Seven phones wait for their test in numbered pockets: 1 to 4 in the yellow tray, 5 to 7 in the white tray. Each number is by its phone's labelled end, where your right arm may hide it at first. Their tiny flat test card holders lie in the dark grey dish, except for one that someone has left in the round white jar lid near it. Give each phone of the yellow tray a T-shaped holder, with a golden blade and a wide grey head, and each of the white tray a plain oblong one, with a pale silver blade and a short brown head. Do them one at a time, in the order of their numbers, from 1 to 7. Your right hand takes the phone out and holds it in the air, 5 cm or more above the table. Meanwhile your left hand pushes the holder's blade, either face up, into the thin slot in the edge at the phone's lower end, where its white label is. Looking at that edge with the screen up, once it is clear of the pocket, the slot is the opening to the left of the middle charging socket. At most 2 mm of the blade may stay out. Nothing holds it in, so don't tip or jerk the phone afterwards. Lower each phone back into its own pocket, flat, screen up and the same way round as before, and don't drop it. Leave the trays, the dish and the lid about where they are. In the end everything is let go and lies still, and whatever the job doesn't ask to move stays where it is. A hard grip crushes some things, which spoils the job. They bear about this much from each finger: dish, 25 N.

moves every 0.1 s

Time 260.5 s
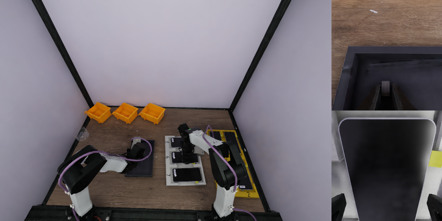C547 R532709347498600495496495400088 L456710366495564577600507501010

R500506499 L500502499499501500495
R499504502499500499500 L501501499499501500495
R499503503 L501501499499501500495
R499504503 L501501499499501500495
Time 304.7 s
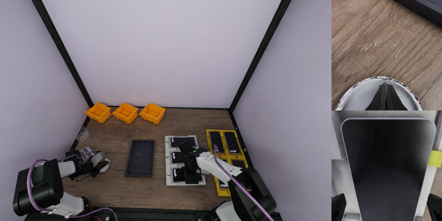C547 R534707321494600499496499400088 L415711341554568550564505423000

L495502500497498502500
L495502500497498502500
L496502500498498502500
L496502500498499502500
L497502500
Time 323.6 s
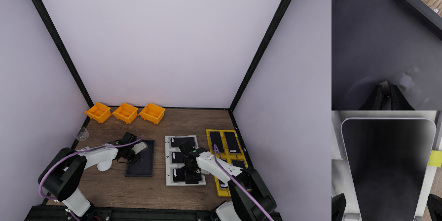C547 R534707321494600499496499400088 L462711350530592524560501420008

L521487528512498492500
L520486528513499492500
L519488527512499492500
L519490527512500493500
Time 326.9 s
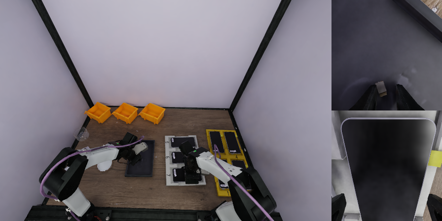C547 R533707321494600499496499400088 L463711350530593522560500420020

L500500503
L500500503
L500500503
L500498504
L501496504502499499500
L501491505504499499500
L502487506505500498500
L503485507510494495500
L502482507514489491500
L503481508519484488500
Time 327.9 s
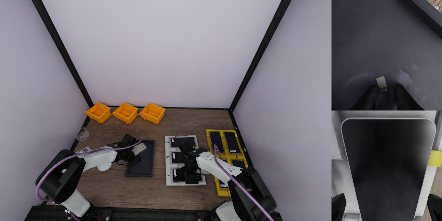C547 R533707321494600499496499400088 L461711348530591527564502423020

L505478512521481485500
L508478516523480483500
L509477518524479482500
L508478517524479481500
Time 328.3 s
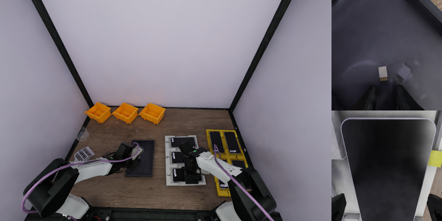C547 R533707321494600499496499400088 L459711346532583546576506435020

L508479517525479481500
L508479517520484484500
L508479518515489487500
L509479518511493490500
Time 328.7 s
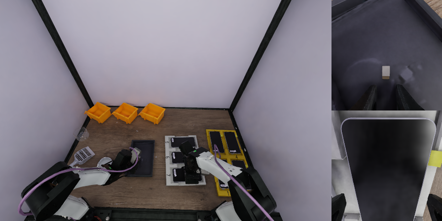C547 R533707321494600499496499400088 L459710346531575559584507446020

L509480517509496491500
L509480516509497492500
L509480515509498493500
L509480515509498493500
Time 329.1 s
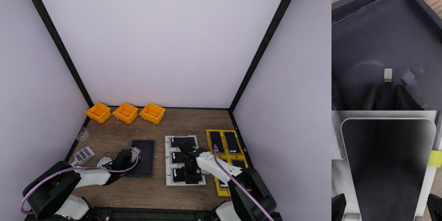C547 R533707321494600499496499400088 L459710347531573560586506449020

L509480514509499494500
L509482512508499494500
L508485509506500495500
L506488506504500497500
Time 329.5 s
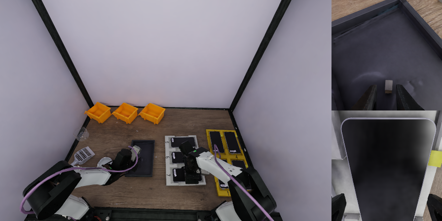C547 R533707321494600499496499400088 L460707349533569565587505450020

L504492504503501498500
L503495502
L502495502
L501497501
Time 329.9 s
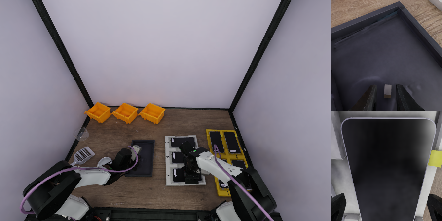C547 R533707321494600499496499400088 L460706350534567566587505450020

L501498500
L501498500
L501498500
hold
hold
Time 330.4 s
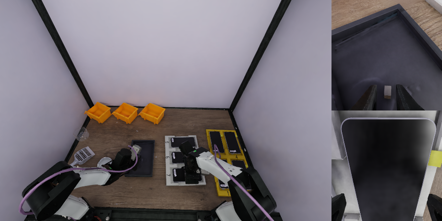C547 R533707321494600499496499400088 L461706350534567566587505450020

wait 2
L501502500
L501502501
L501504501
L501506500498500501500
L501508500
L501509499497500502500
L500510499497500502500
L500510500497500502500
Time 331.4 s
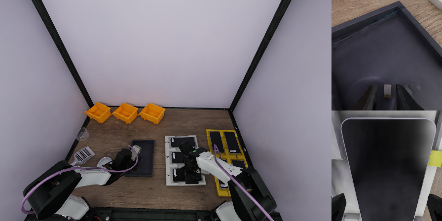C547 R533707321494600499496499400088 L460706350534568566587505450020

L500510499497500502500
L500510499497500502500
L500509500
L500509500
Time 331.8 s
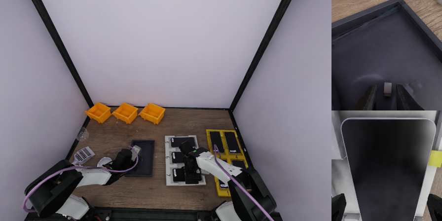C547 R533707321494600499496499400088 L460708350533569565586505450020

L501509499
L501508500
L501506500498500501500
L501506500
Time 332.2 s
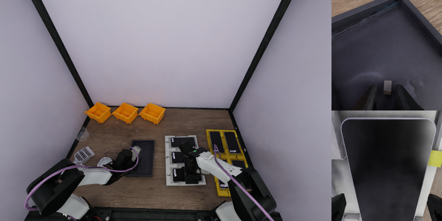C547 R533707321494600499496499400088 L460709349533570564586506450020

L501506500
L501506500
L500507500
L500507500
L500506500
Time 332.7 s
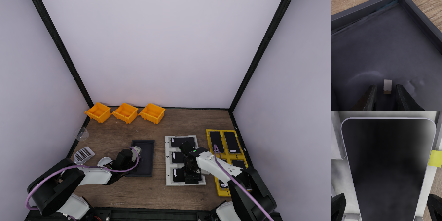C547 R533707321494600499496499400088 L460710349532570564586506450020

L500505500
L501505501
L501505500
L501504500
L501502501
